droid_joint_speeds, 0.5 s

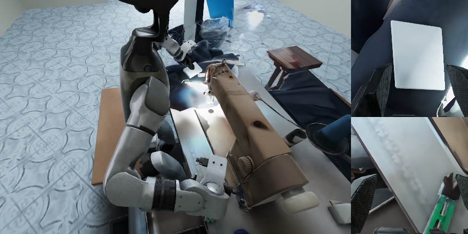R joints 35 -55 -31 -14 12 9 73, 127 -280 58, 28 46 -84, 85 -53 -1, 82. L joints 4 50 32 -27 -106 68 60, 240 296 90, 60 21 -77, 34 -94 1, 58. Camera -14 -414 587, 15 61 -78, 97 -24 0

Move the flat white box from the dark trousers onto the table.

[0.00, 0.00, 0.00, 0.00, 0.00, 0.00, 0.00, 0.00, -0.22, -0.06, -0.26, 0.08, 0.26, -0.09, 0.10, 0.00]
